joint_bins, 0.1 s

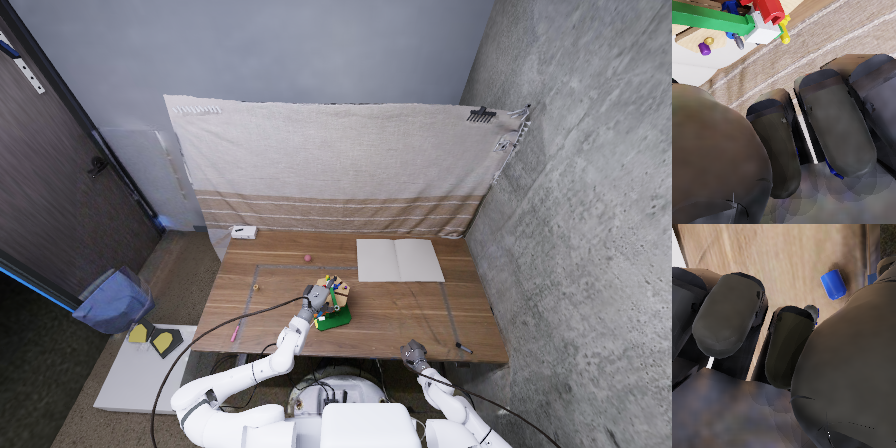R joints -113 -52 18 -144 -87 3 35, 312 -290 66, 18 -39 -91, -94 -34 -4, 55, tips -18 -134 239, -17 -196 239, 4 -138 136, 28 -137 128, 36 -151 114. L joints 34 68 56 -152 47 50 -16, 498 77 265, 39 -22 -90, 92 3 39, 91, tips -68 119 222, -69 224 220, -24 140 124, -1 144 121, 16 150 113. Camera -42 73 1317, 67 -2 -74, -2 -100 1

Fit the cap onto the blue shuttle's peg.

142 127 116 134 127 128 131 84 130 123 126 130 134 126 128 128 128 128 128 128 128 128 128 128 128 128 128 128 128 128 251 128 128 128 128 128 128 128 128 128 128 128 128 128 128 128
